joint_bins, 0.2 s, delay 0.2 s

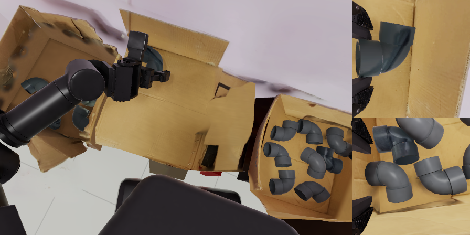R joints -91 -72 137 -72 -28 7 41, 343 -595 19, 0 -1 -100, 94 -34 0, 71. L joints -41 47 -54 -103 97 40 47, 511 144 107, 54 -19 -82, -19 -98 10, 59. Camera 161 28 864, 24 3 -97, 11 -99 0

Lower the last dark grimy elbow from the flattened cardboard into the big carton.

122 115 128 106 141 139 122 220 130 140 131 128 123 128 116 56
